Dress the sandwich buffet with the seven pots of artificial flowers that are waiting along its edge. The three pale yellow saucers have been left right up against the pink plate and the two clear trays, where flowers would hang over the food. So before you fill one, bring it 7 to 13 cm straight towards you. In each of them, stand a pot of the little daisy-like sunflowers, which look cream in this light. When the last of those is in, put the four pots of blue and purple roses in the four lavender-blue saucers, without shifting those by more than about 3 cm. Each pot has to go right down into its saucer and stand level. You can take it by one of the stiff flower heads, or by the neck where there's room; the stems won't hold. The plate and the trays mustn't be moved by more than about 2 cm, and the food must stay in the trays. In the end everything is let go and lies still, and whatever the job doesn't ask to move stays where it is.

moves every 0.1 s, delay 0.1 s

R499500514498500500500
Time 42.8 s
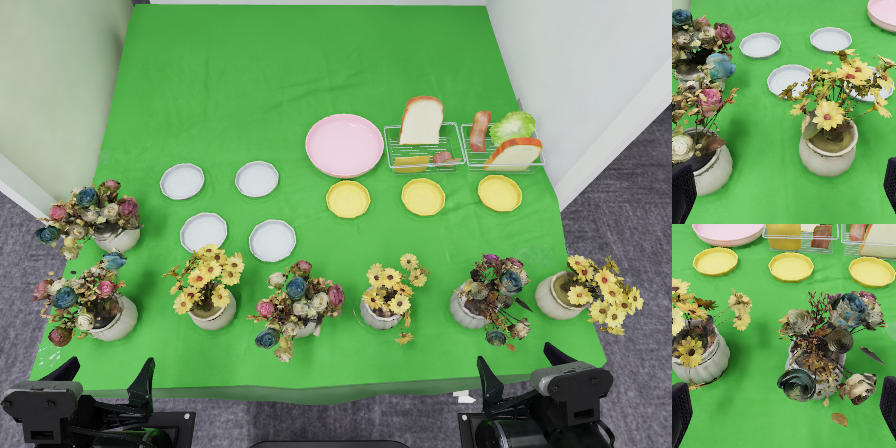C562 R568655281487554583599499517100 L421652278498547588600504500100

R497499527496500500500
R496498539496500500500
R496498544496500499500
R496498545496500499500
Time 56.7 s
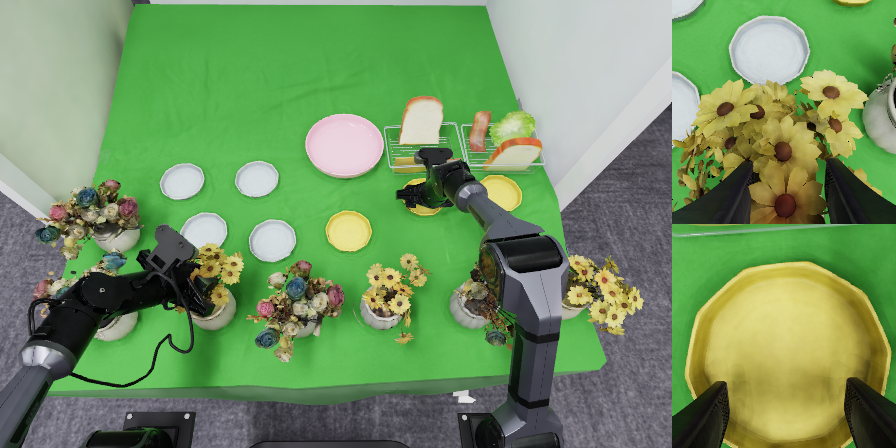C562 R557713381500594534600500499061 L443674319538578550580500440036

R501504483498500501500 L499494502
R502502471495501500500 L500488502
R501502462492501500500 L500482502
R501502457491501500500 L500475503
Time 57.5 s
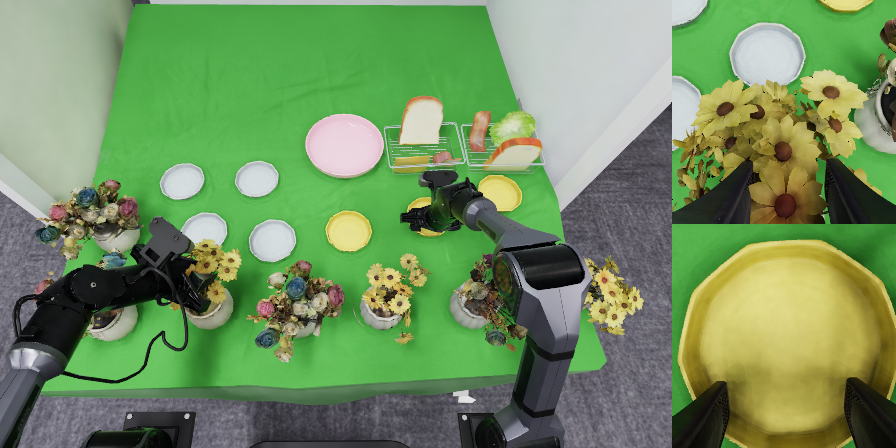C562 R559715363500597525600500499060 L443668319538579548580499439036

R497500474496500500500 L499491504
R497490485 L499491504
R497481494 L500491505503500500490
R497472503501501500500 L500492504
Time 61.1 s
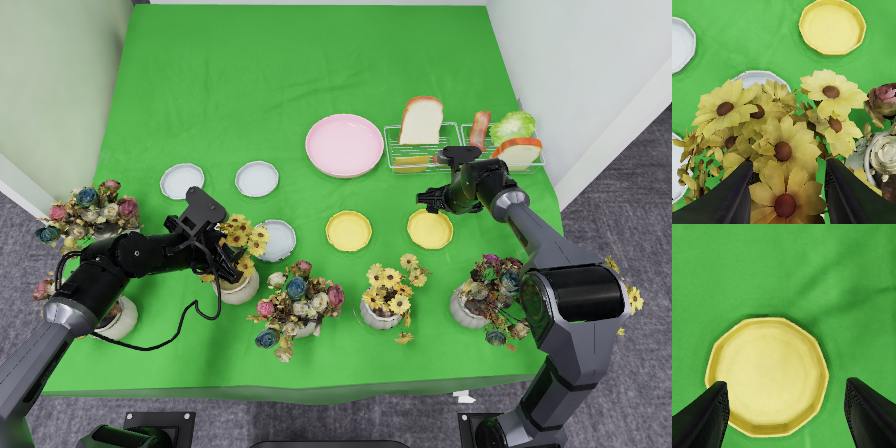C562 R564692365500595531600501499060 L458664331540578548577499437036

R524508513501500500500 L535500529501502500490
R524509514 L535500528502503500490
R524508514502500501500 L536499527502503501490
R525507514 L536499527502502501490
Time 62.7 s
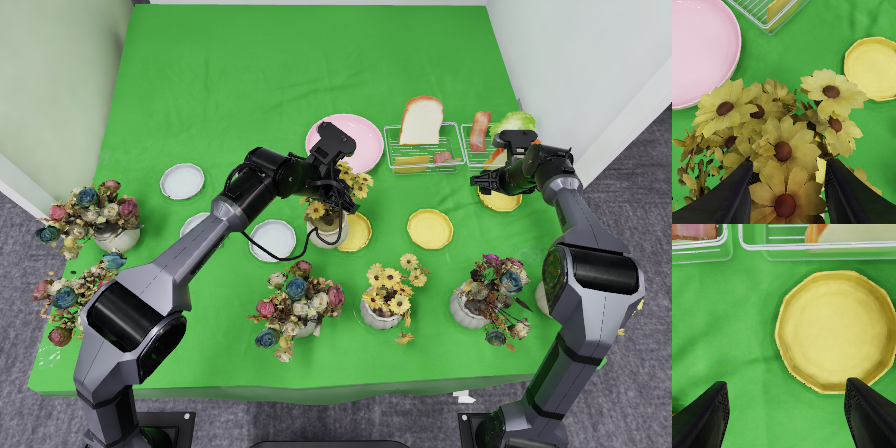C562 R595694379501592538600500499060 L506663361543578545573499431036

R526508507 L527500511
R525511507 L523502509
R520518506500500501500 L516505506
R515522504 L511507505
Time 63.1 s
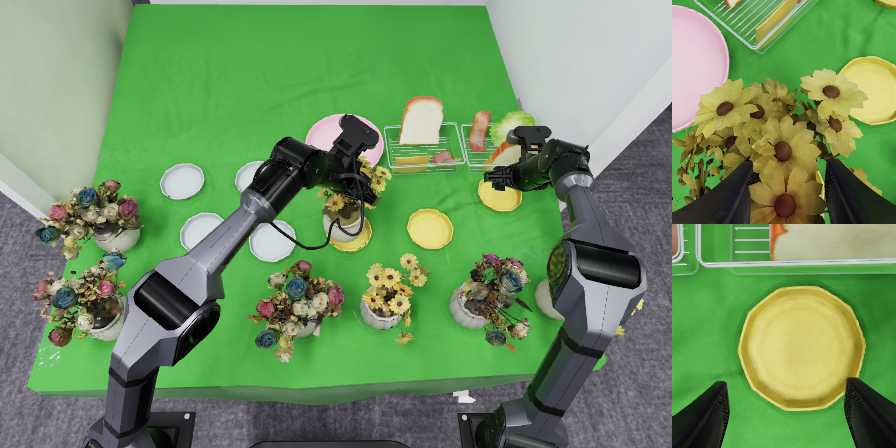C562 R603695382501592539600499499060 L514664365543579544573499431036

R510520502 L507505503
R507513503 L505506502
R505507502 L504507501
R504505502 L504508501
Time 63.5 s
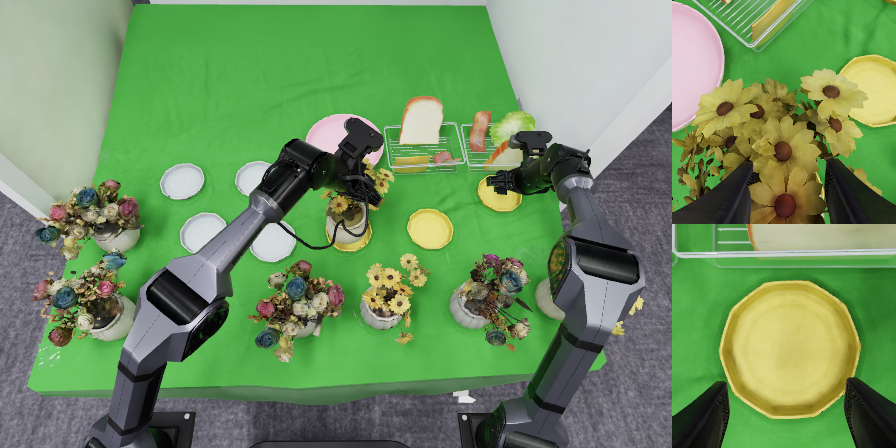C562 R605699382500593538600500500060 L516667366542580543573499431036

R504505502 L503508501
R504505502 L504505501503501499490
R503504501 L504503501503501499490
R502503500 L504502501503501499490
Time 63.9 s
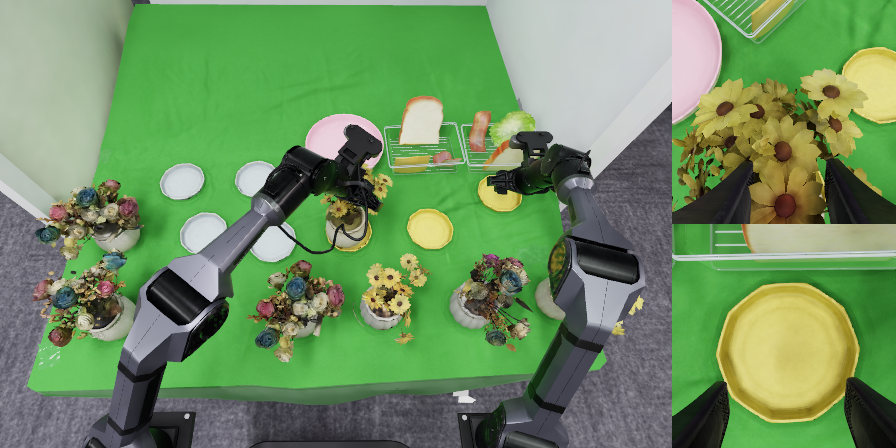C562 R605699383500592539600500500060 L516672366541580543573499432036

R501502500 L504502501503501499490
L504499501503501499490
L504498500503501499490
L504498500
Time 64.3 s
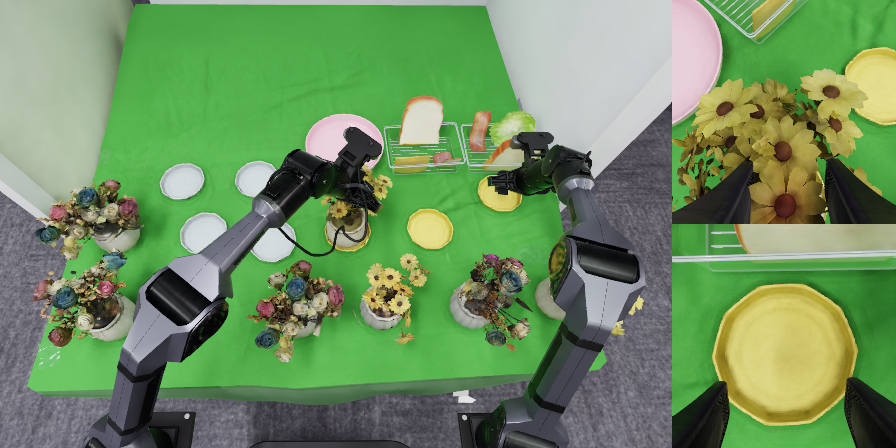C562 R606700383500592539600500499060 L516673366542580544573499432036

L504498499
L504498499
L504498499
L503498499
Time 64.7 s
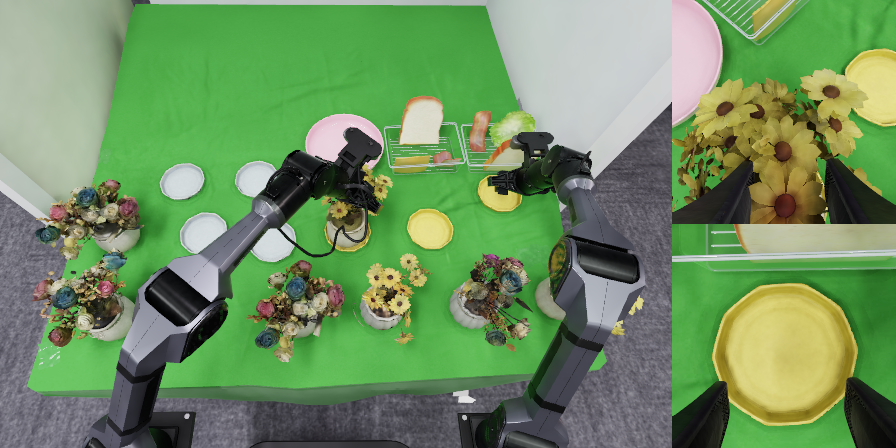C562 R606700383500592539600500499060 L516673366542579545573500432036

L502498500
L501498500
hold
hold
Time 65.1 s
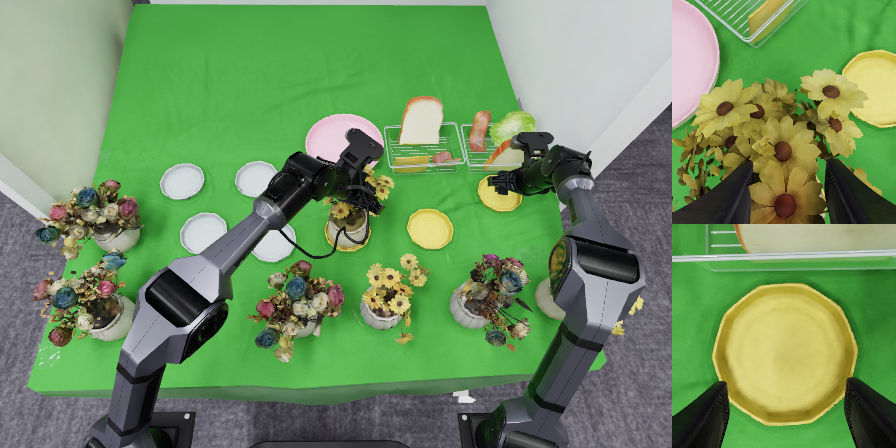C562 R606700383500592539600500499060 L517673366543579545573500431036

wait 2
R500511503 L500499501500500500516
R501521507498500500500 L500499501500500500516
R500528509497500500500 L500499501500500500514
R500529510 L499502500
R499523508 L493495493
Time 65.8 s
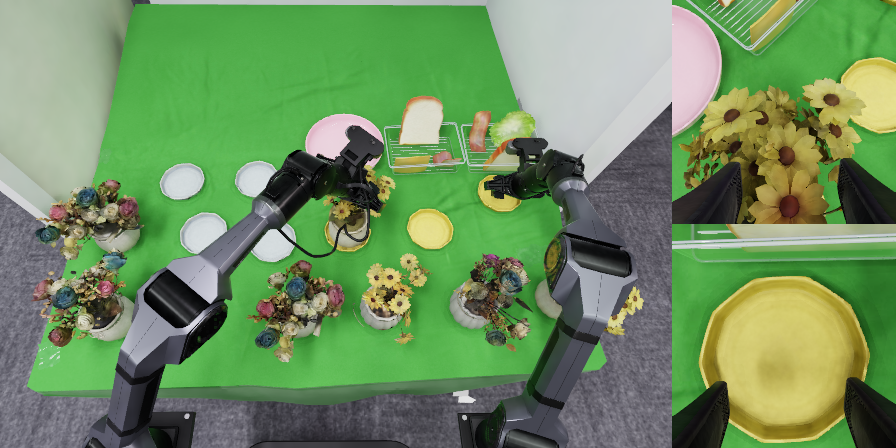C562 R606708384499593536600501499060 L517671366543577546573500431050

R499517507 L488484488
R498510502500500499500 L486478480499500502500
R498506496 L486478474500501503500
R497503485498500499500 L490489466502502504500
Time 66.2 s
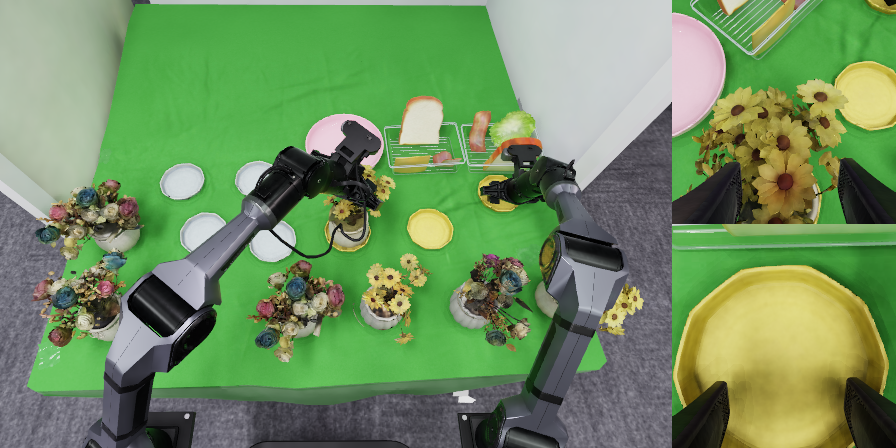C562 R607714384499594535600501499060 L515663363544576547572501431050

R497502477496499499500 L495500460504503506500
R498501469494500500500 L500507457506504506500
R499501465493500500500 L502510458507504506500
R501501463492500499500 L501508459509504506500
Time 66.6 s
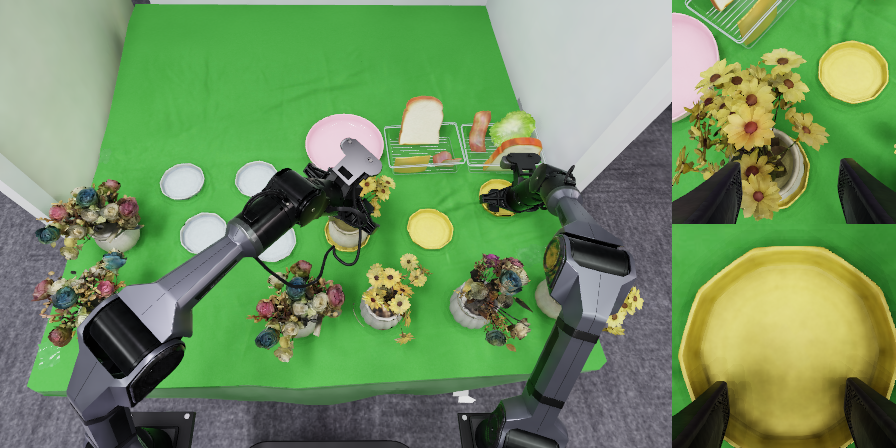C562 R605715378499595532600501498060 L513660350542576550568510428050

R502502463492499499500 L500507459510504506500
R502502462492499499500 L500505459511504507500
R501502461492499499500 L499504460512505507500
R501502468493499499500 L499504460512505507500
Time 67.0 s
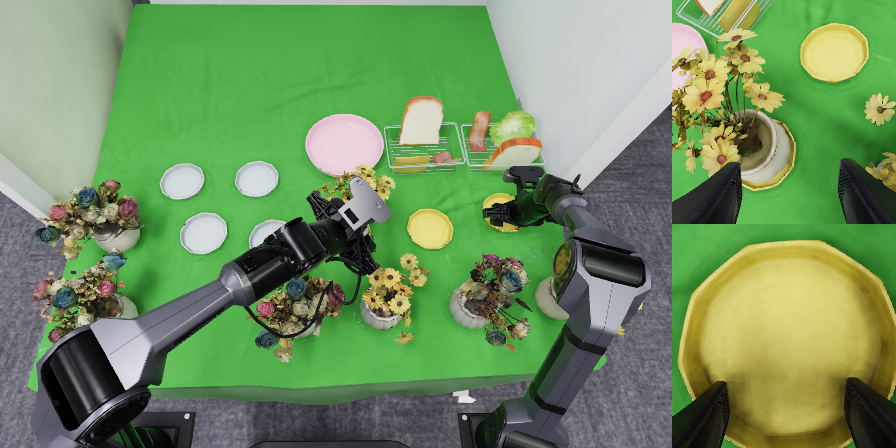C562 R605715366499597525600501498060 L514660336541572557562524426050

R501502476496499499500 L499505460512505507500
R501496484 L500508460512505508500
R501490489 L500510460512504508500
R501482497 L499514461511504507500
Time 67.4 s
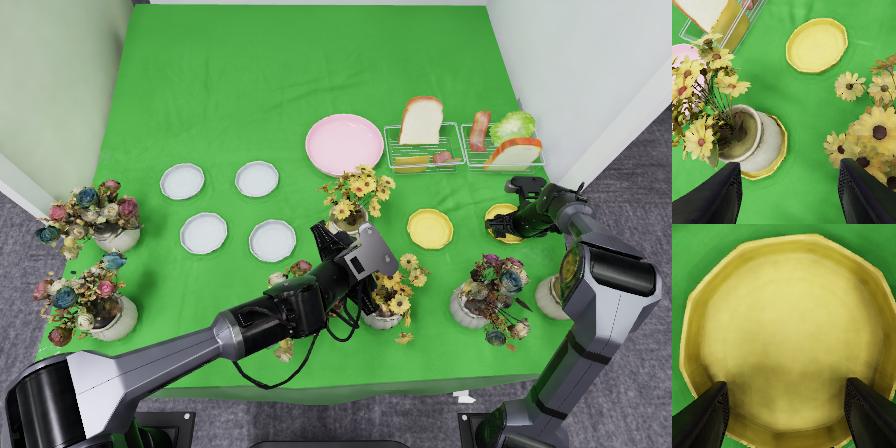C562 R606715360500598522600501498060 L515660322541565564554539425050

R500475502501500500500 L496517463510502507500
R501478503 L494514477507500505500
R501476508503500499500 L494514481506499505500
R501476510504500499500 L494514483505499504500
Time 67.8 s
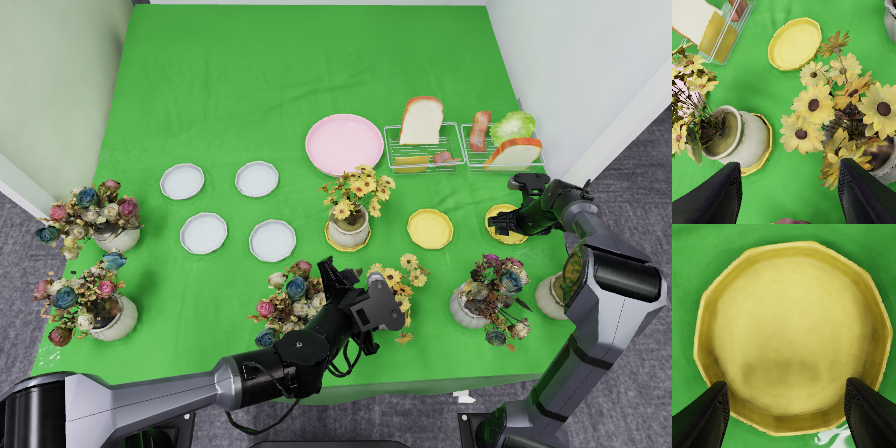C562 R605710360499598522600501498060 L516663310542560568547550427050

R500475510504500500500 L494515482505499504500
R500479508504500500500 L493513487504498504500
R499481507504500500500 L494513493503498503500
R499482507503499500500 L495514497503498503500
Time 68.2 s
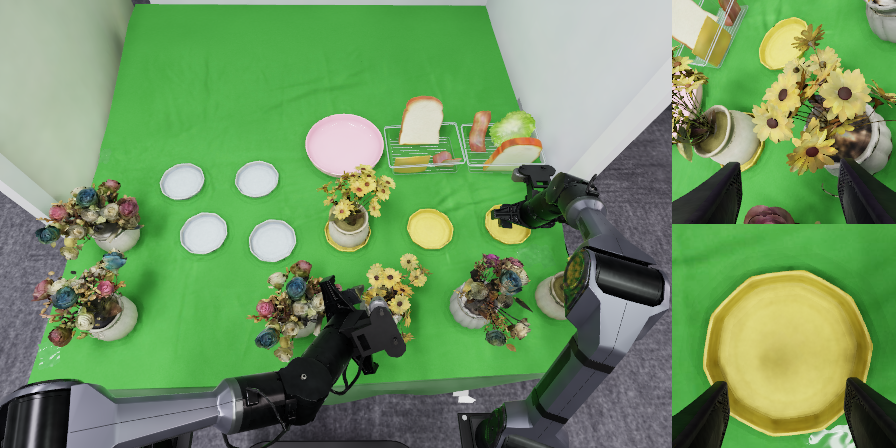C562 R606705362500597525600500498060 L516666303543558569544554428050

R499482507503499500500 L495516498503498504500
R499482507503499500500 L496517499502498504500
R499483506 L496518499502497504500
R499484505503500500500 L495518500502497504500
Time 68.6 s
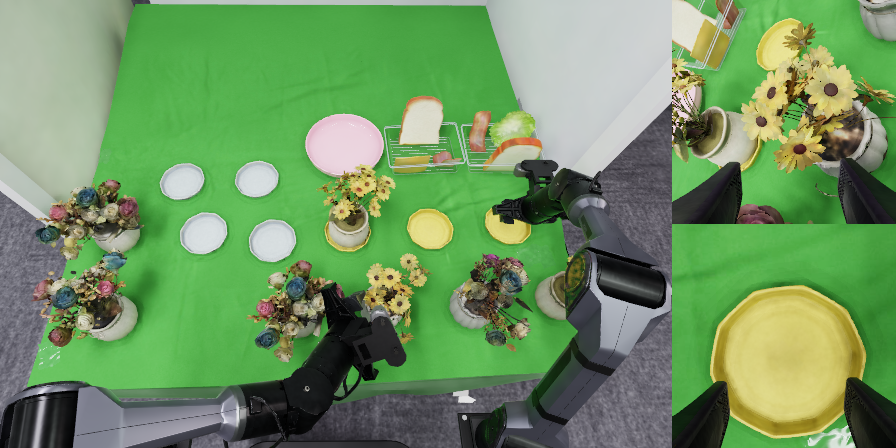C562 R606702364500596528600501499060 L517668302543557570543556429050

R499484505 L495517500502497504500
R499486504 L494515501502498504500
R499489503 L494512501502498503500
R499491502 L493510502501497503500
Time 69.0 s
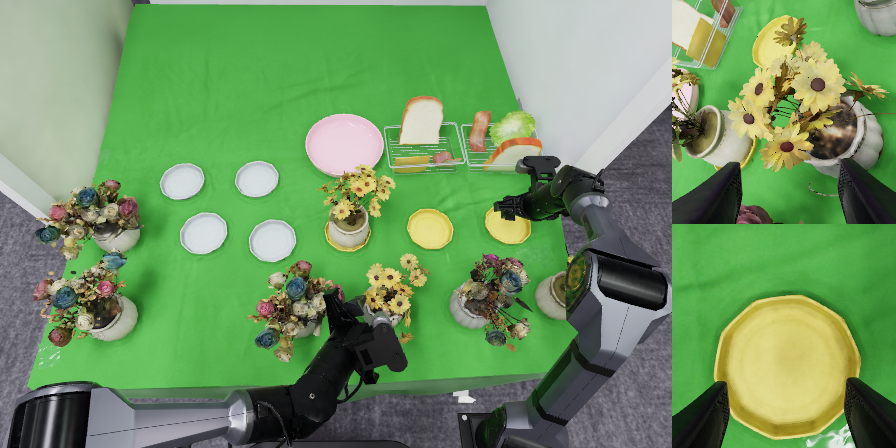C562 R606700365500596529600501499060 L517670301543556571542557429050

R499491502 L494509503501497503500
R499491502 L494509503501497503500
R499491502 L493509503501497503500
R499493502 L494507502501497502500
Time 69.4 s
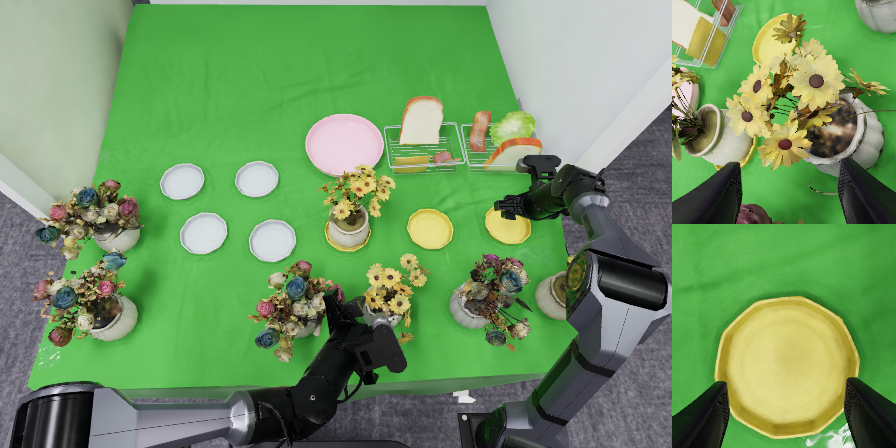C562 R606699365500596530600501499060 L517671301542556571542558430050

R499496501 L496504502
R499498500 L498502501
hold
hold
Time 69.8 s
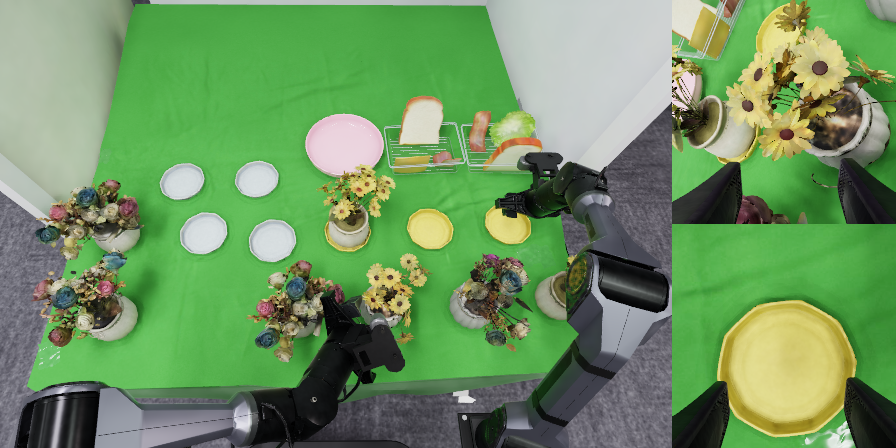C562 R606698365500595530600500499060 L515673301539556573543559431050

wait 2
R500488496501501500500 L504505506
R500475492501502501500 L507510512
R500468484502504501500 L509512516
R500469477503507502500 L511510517
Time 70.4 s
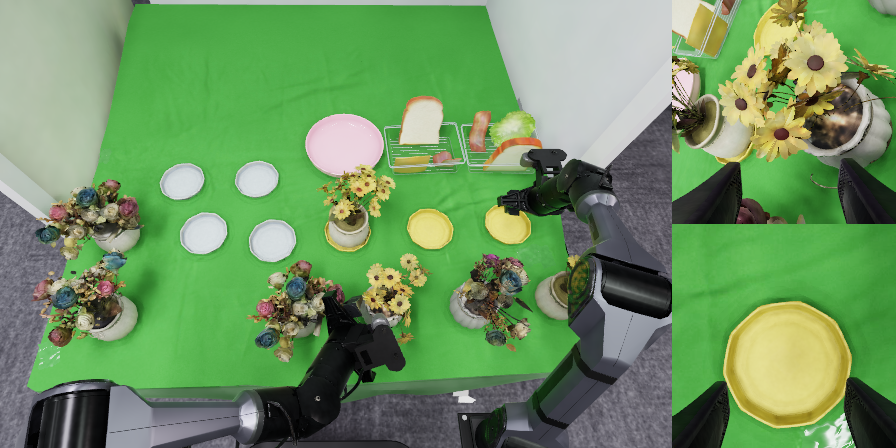C562 R606693365500595532600500499060 L516676303538556573542560432050

R501474471503509503500 L512508516
R502478467503511504500 L513509516
R502480466504512505500 L510505511
R502481465505512505500 L507500507
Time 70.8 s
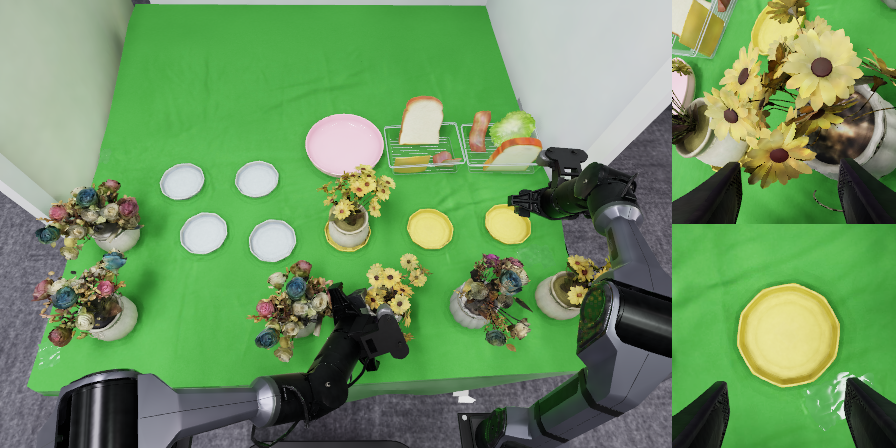C562 R605682356501593536599503490060 L518680308538557573542560432050

R503482466506513505500 L505497503
R504482467507514504500 L504496502
R505481468508516504500 L504496502
R505481468508516505500 L503496502
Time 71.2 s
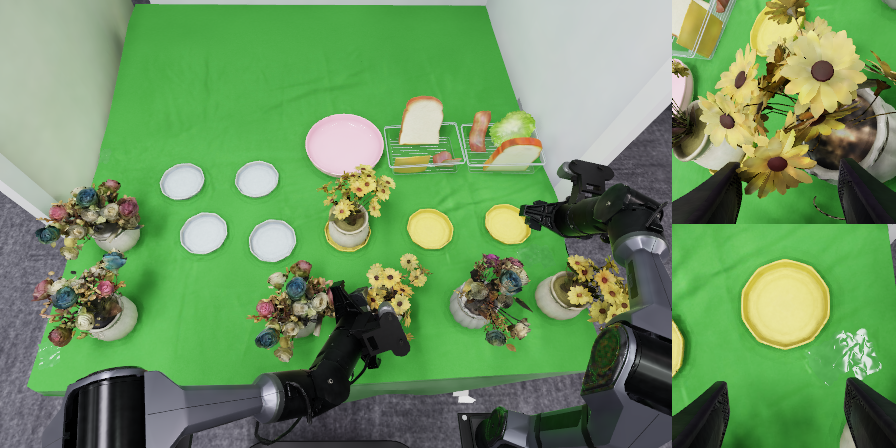C562 R605674345501591542597509477060 L519680308539557573542560432050

R506482468509517505500 L503497502
R506482468510518506500 L502498501
R507484467510520506500
R508485466510520506500
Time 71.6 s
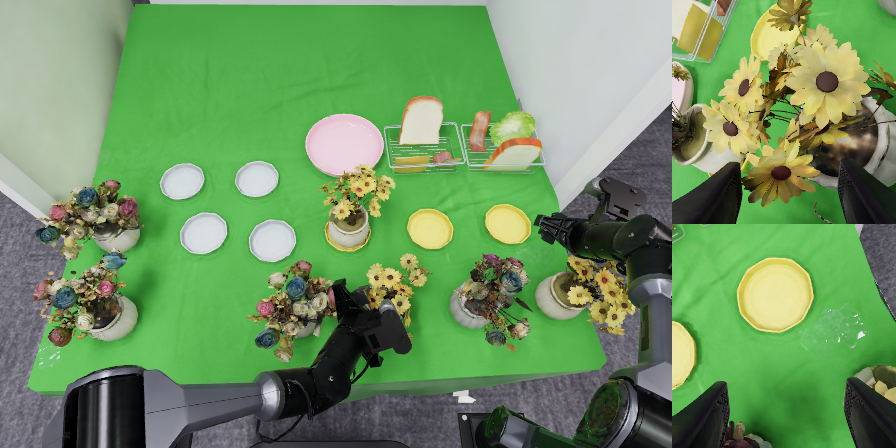C562 R606667334504586550591518462060 L520680309540556573542559431050

R509488465510520506495
R510491464511520506495
R512494464511520506500
R513497464510520506500
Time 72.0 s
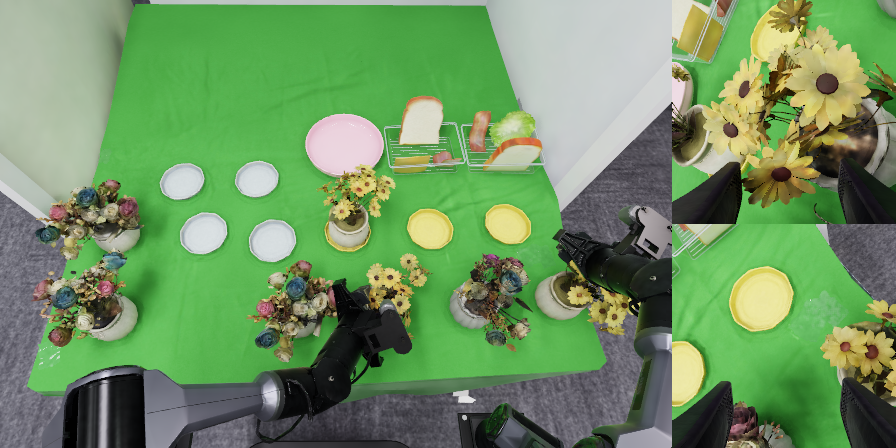C562 R608661322511581558579529445056 L520680309540556573542559431050

R514500463509518506500
R514502463509517505500
R513505462508515505500
R512508463507513505500
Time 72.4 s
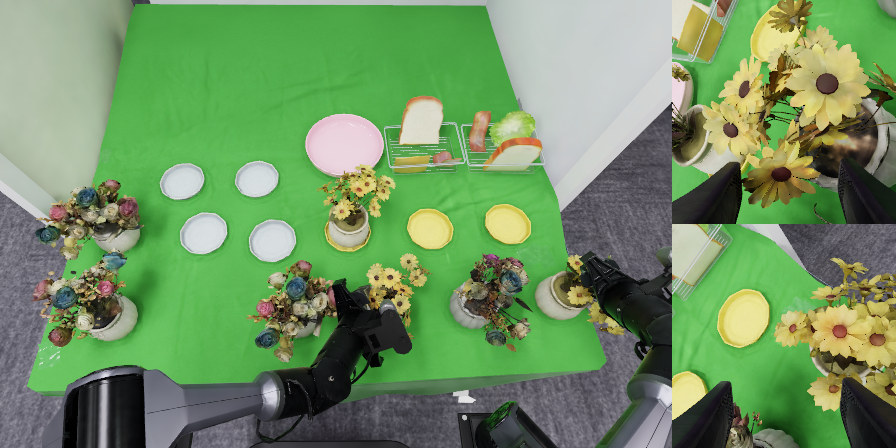C562 R613660310520574564563541434056 L520680309540556573542559431050

R508507476504508504500
R507508480504507503500
R508509481503507503500
R509510479503507503500
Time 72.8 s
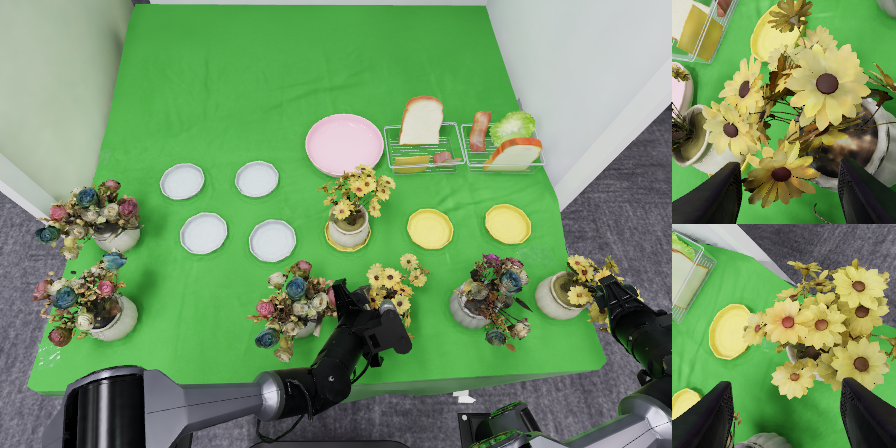C562 R616660301525571566553547430056 L520680309540556573542559431050

R506509485503504503500
R505510490502503503500
R504512494502502502500
R504513495501502503500
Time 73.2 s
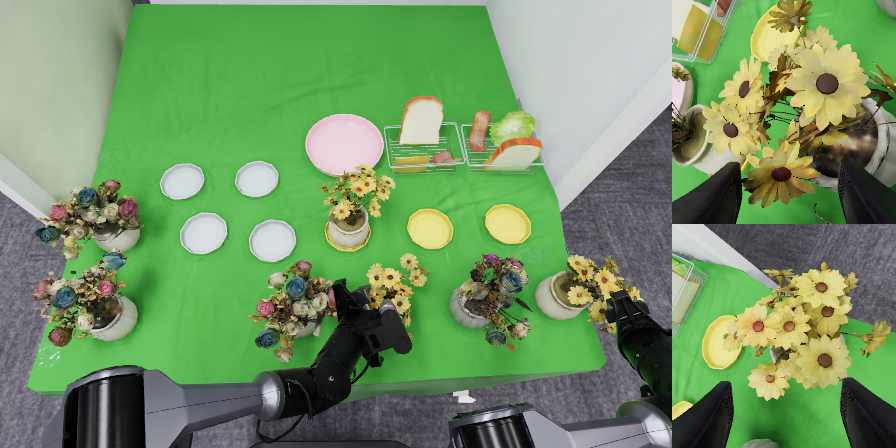C562 R619662296528568567548551428056 L520680309540556573542559431050

R504513495501502502500
R505513495501503502500
R505514495501503503500
R506514495501503503500
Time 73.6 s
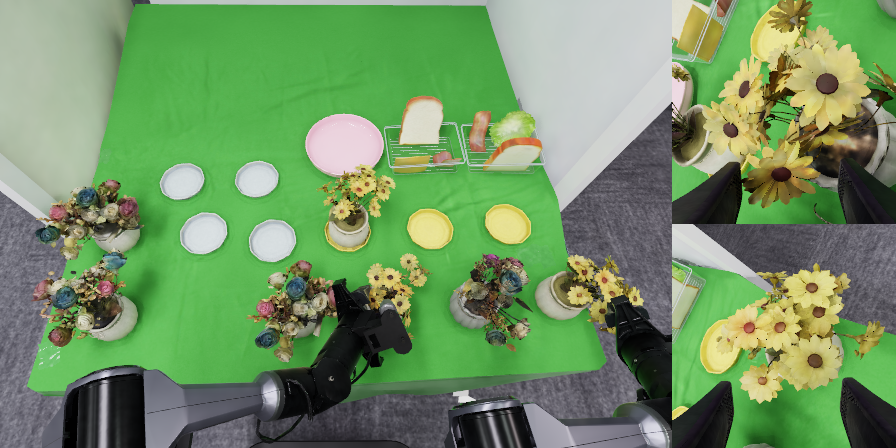C562 R620663295530567568547552428056 L520680309540556573542559431050

R506511496500503502500
R505509497
R504508497
R503508498
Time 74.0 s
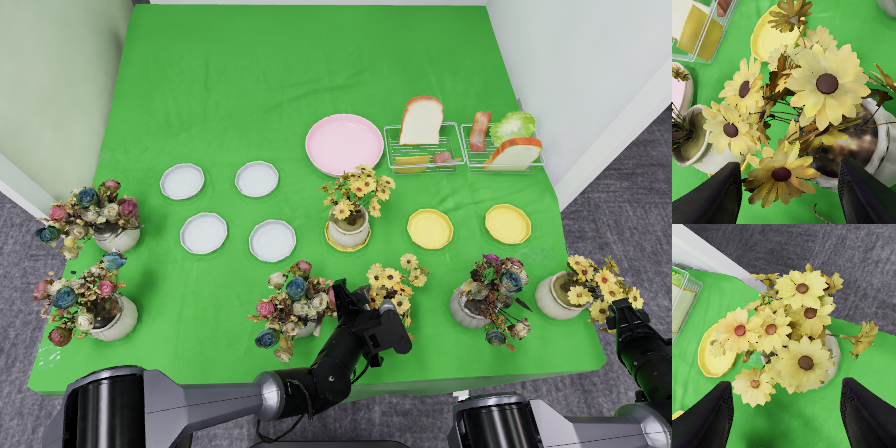C562 R621665295530567568545553428056 L520680309540556573542559431050

R502508498
R502507498
R502505498
R501503499
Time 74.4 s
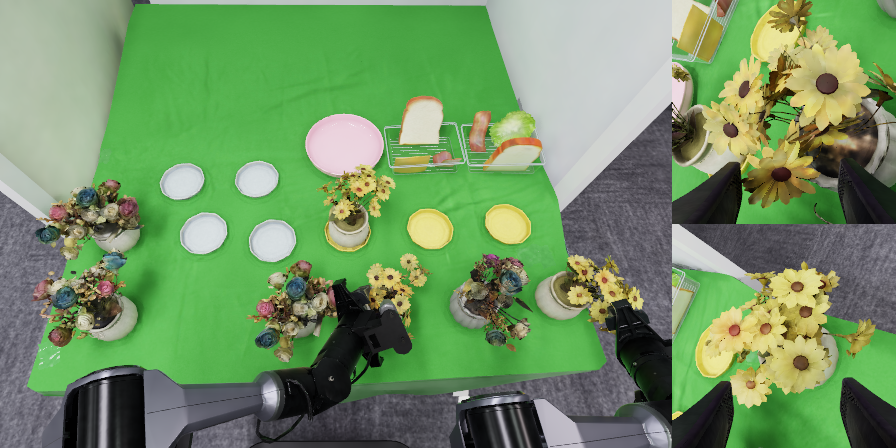C562 R621666294530567568544553428056 L520680309540556573542559431050

R501502499
hold
hold
hold
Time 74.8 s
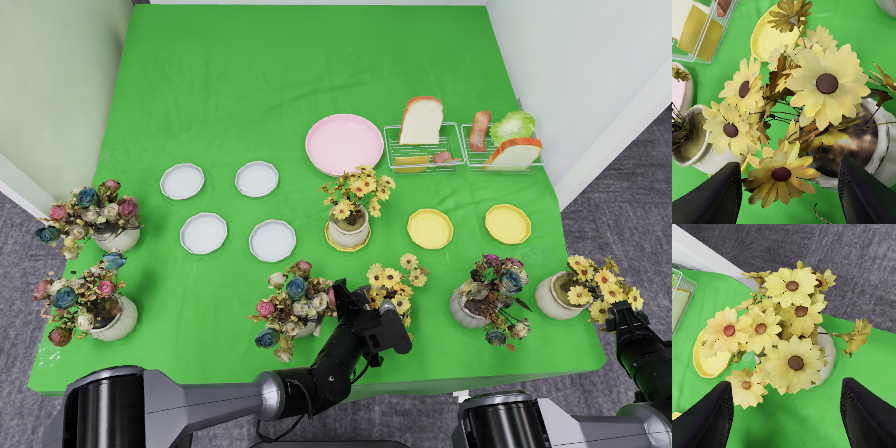C562 R621667294530568567544553427056 L520680309540556573542559431050

hold
R502507503 L500500500500500500460
R505513505500501500500 L500500500500500501460
R506516508 L500501500500500501464
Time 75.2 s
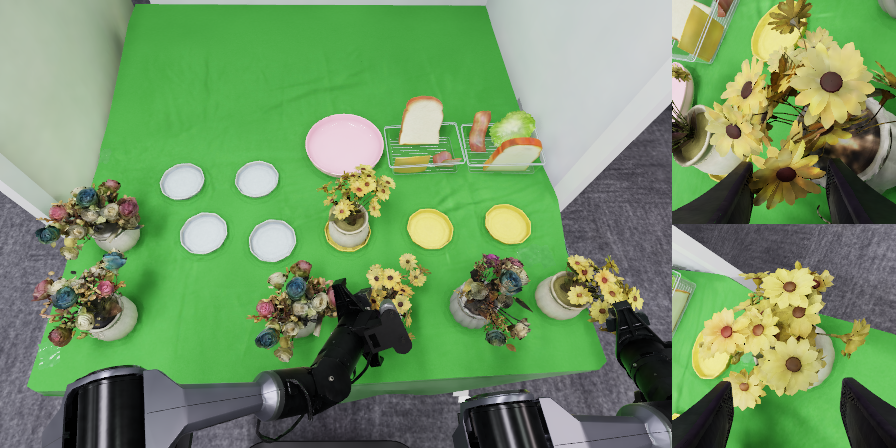C562 R622668294531568567543553427056 L520680309540556573543559431037

R506515511 L500501500500500500464
R505514513 L500495501500500499464
R505513514 L500490501
R503508510 L501490500
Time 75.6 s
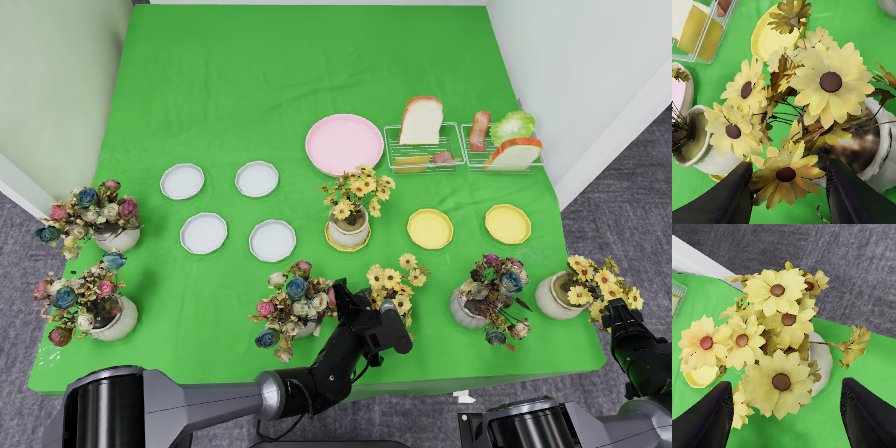C562 R624673297531568567542553426056 L520679309539557572542559431037

R501504506 L501486500
R499502503 L501483501
R498500502 L501480501
R498500502 L502479502502500497490
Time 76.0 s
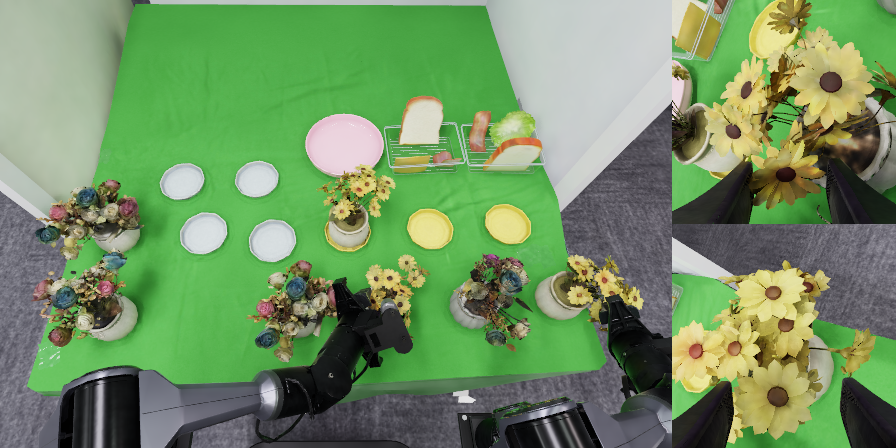C562 R625675299531568567541554426056 L520679308539558572541559430037

R498500502 L502478502502500497490
L502479502502499497490
L501479502502499498490
L500481503502499498490
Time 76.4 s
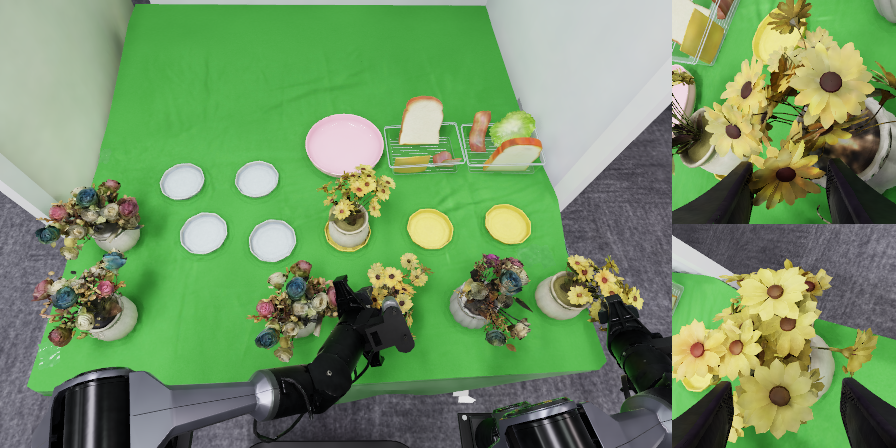C562 R625675299531568567542553426056 L520676308539558571541559430037

L500484503
L500486503502499498490
L500487503502499497490
L500488503502499497490
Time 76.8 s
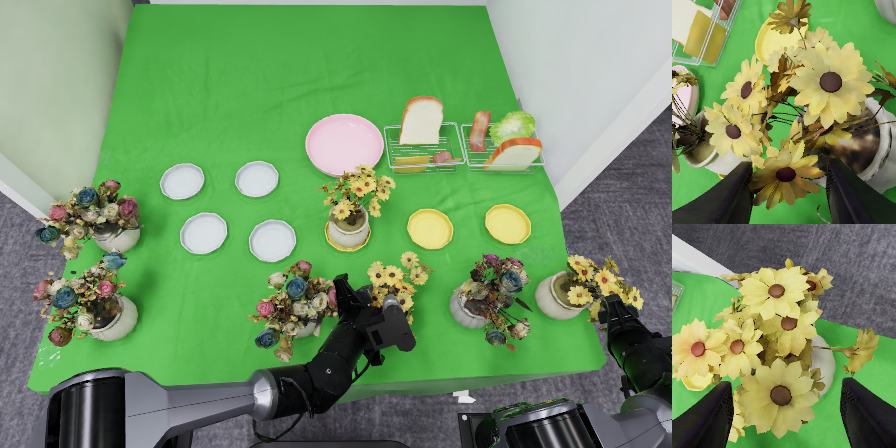C562 R625675299530568567542553427056 L520674308539558571541559430037

L500488503502499497490
L501490503
L501492502
L501495501
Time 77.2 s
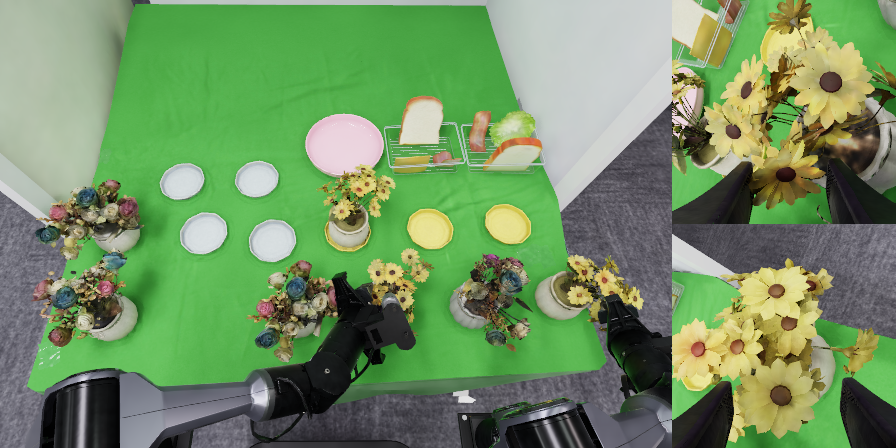C562 R625675299530568567542553427056 L520672309540557572542559431037

hold
hold
hold
hold
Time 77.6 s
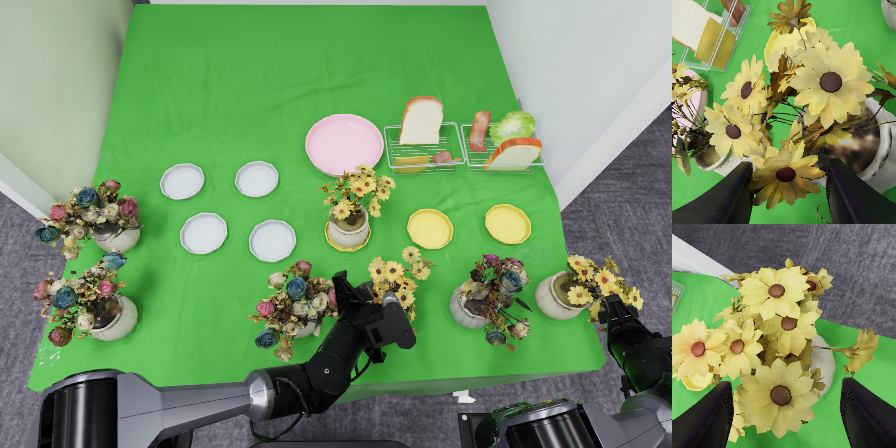C562 R625675299530568567542553427056 L520671309540556573543559431037

R500500500500500500460 L506494510500506500490
R500500500500500500460 L511488520500512500490
R500500500500500500460 L517488529500517500490
R500500500500500500461 L521492532500519500490
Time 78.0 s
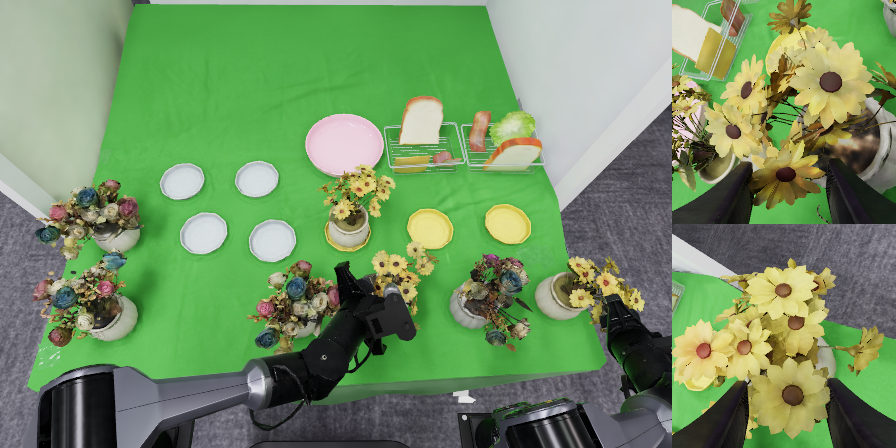C562 R625675299530568567542554427040 L522669313544555570539559429037

R500500500500500500461 L524497531500518500490
R500500500500500500461 L526502530499516501490
R500498500 L527505529499512500490
R500496500 L527504528498509499490
